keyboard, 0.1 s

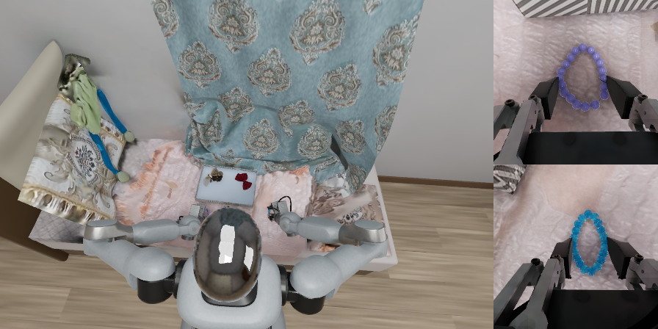R 182 1384 565, -15 86 49, 96 1 27, 41. L -202 1384 544, 9 86 51, 98 0 -17, 57. Camera 1390, 2 84 54, 100 -3 0

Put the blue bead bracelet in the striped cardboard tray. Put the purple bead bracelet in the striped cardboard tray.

R> r13 w1 x41 L> r13 w1 x40
